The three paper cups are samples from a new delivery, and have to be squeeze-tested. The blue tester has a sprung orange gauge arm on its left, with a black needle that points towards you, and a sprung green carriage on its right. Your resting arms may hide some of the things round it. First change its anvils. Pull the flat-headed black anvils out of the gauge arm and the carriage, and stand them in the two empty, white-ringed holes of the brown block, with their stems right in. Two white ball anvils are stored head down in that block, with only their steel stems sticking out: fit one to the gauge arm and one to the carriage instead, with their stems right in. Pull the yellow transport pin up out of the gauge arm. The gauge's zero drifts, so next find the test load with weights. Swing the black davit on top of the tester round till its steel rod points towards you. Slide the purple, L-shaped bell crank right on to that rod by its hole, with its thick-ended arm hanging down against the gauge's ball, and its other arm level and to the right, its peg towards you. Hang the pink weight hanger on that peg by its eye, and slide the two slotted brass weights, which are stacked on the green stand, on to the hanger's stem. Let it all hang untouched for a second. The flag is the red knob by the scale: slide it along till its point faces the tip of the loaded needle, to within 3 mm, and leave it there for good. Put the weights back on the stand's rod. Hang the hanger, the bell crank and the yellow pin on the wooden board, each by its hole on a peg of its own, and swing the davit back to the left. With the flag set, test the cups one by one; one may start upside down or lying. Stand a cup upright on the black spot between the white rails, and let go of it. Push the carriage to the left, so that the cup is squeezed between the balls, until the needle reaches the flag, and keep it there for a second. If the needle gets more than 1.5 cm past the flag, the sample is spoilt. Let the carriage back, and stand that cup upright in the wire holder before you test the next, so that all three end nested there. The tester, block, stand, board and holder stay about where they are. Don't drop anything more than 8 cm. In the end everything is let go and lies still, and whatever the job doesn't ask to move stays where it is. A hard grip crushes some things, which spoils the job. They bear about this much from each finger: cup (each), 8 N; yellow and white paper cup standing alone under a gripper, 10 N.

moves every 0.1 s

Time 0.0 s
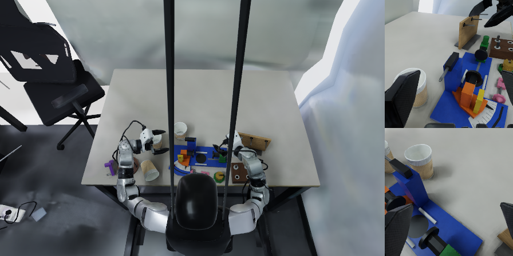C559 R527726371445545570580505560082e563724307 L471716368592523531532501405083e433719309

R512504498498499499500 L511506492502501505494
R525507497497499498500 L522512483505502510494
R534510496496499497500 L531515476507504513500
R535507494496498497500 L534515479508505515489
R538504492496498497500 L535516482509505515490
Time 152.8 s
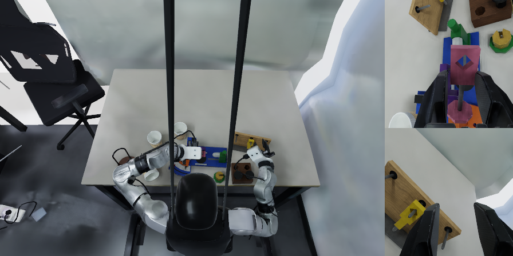C559 R569717365500519598573433513031e568731282 L506720353571565528498541409025e434694319

L508480504505491477490
L507481503505490478490
L505484501504489478490
L505485499504488479490
L504487497504487479490
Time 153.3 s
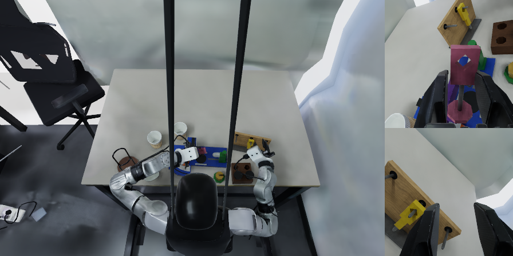C559 R569717365500519598573433513031e568731282 L507717354580540545528541413025e430702314

L504488496504486480490e496522489
L502491495503485481490
L502491495504485482490
L501494495504484483490
L501496494503484483490
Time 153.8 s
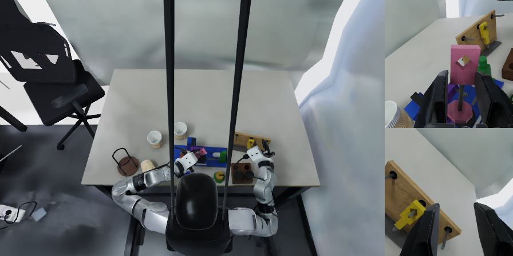C559 R569717365500519598573433513031e568731282 L507717353574519565558530425025e430713309

L501500494503483485490
L501504494503482486490
L501507495502481487490
L501510495502481487490
L501513496502481489490
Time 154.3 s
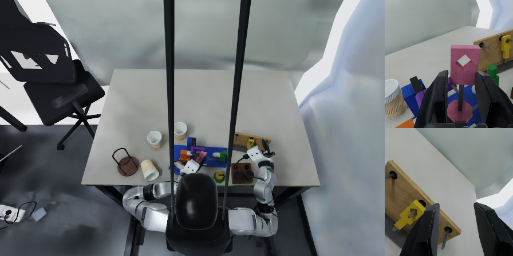C559 R569717365500519598573433513031e568731282 L507721351554505584583516446025e438727305

L501516498502480490490
L502520500501479491490
L503523500501479492490
L504525500501482494490
L504523499501485495490
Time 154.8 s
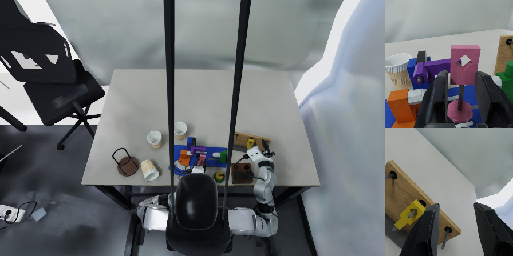C559 R569717365500519598573433513031e568731282 L507731352524500597597506476025e450738299

L504519499501489496490
L504515499501492496490
L504508498500496498490
L504505499500498498490
L505504500500499498490
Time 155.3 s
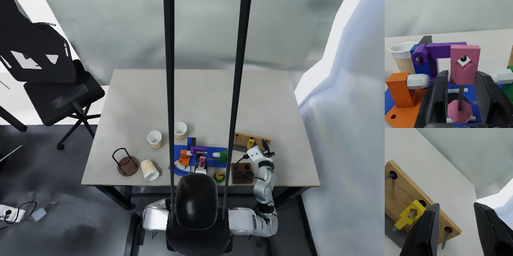C559 R569717365500519598573433513031e568731282 L507737353512499599599504488025e456741296

L505505502500499497490
L505504503500499497490
L504503503500499497490
L505502503501499498490
L505500501
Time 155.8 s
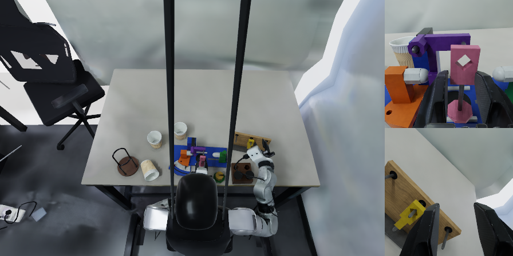C559 R569717365500519598573433513031e568731282 L507740356508500600600503492025e458741296

L505498499
L505496498
L505495497500502497490
L505495497500502497490
L504496497
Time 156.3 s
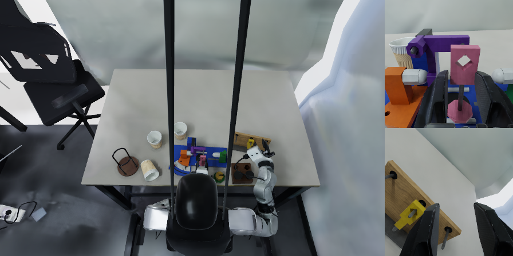C559 R569717365500519598573433513031e568731282 L508739356508499600600502492025e459741296

L503499498
L503500499
hold
hold
hold
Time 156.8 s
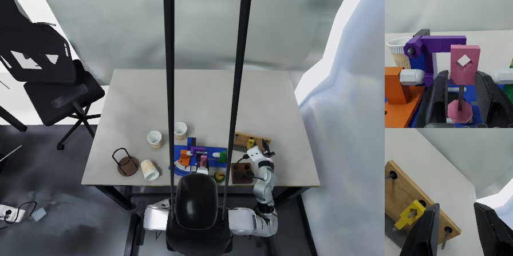C559 R569717365500519598573433513031e568731282 L508739355509499600600501491025e459742297

hold
L499499502
L498497504
L498497504
L498498503
L499500503
L499500505
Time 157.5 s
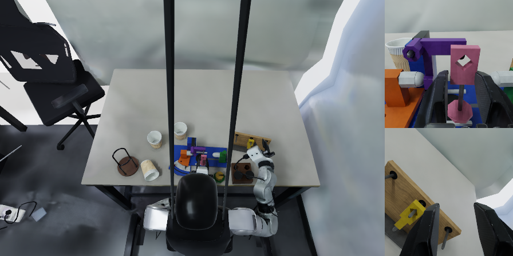C559 R569717365500519598573433513031e568731282 L509739356510499600600501490025e459741297

L499500507
L499500508
L499500508
L499501509
L499501508
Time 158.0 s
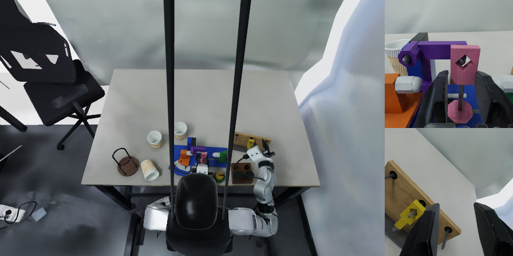C559 R569717365500519598573433513031e568731282 L509739359510499600600501490025e460741299

L498501509
L499500509
L499500509
L499500506
L498500503
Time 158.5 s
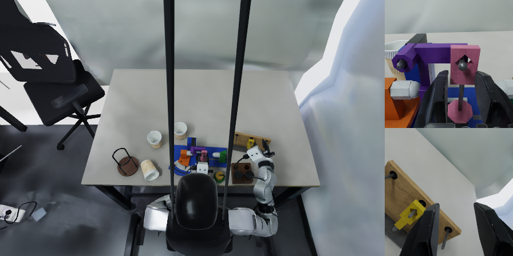C559 R569717365500519598573433513031e568731282 L509739362510499600600501490025e460741300

L498500502
L498500502
L499500501
hold
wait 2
L500502501
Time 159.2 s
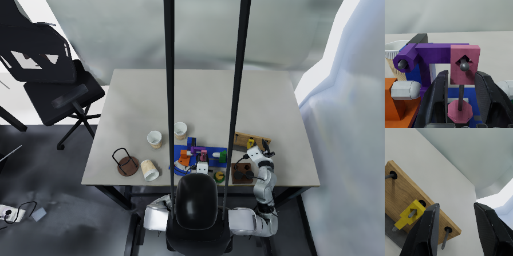C559 R569717365500519598573433513031e568731282 L509739362509499600600501491025e460741300

L500503500
L500503500
hold
L500501499500500501516
L500500499500500501516
